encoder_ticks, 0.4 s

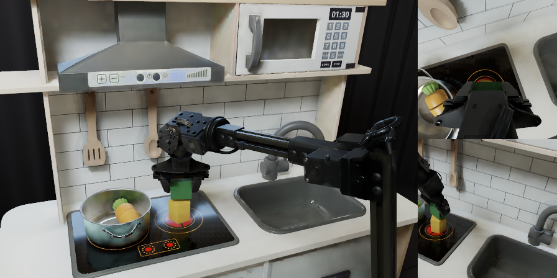R joints 22 12 -5 -22 64 49, 388 96 138, 42 -18 -89, -37 -93 1, 38. Camera -185 331 480, 83 -42 -38, -44 -90 4
2293,2188,1994,1798,2778,2611,38

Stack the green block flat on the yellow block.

2292,2188,2015,1797,2751,2618,0
